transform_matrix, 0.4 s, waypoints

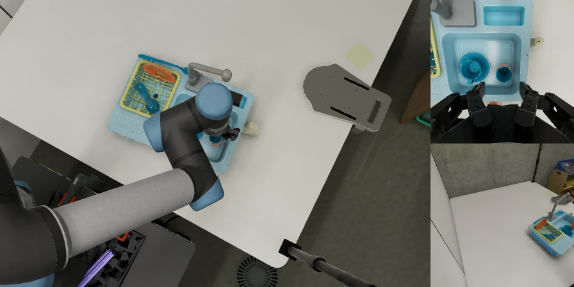R 503 -214 187, -2 0 -100, 9 -100 -1, 60. Camera 308 -313 1191, 16 8 -98, 45 -90 0
matrix: 0.995 0.094 -0.015 0.503 0.094 -0.996 0.004 -0.214 -0.015 -0.005 -1.000 0.187; gripper: 0.060

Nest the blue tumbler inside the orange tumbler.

matrix: 0.996 0.094 -0.011 0.504 0.094 -0.996 0.000 -0.216 -0.011 -0.001 -1.000 0.190
